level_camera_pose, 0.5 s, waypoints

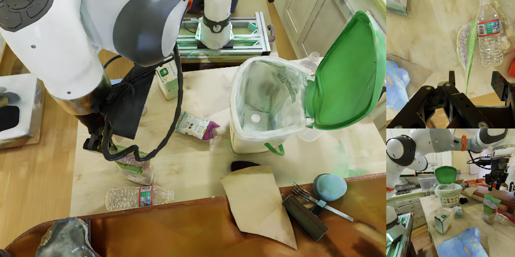R -183 515 244, 0 100 0, -18 0 -98, 54. Camera 779, -1 89 46, 100 1 0
R454629311500600500482500402054

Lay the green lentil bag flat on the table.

R454647310500600500476500403054
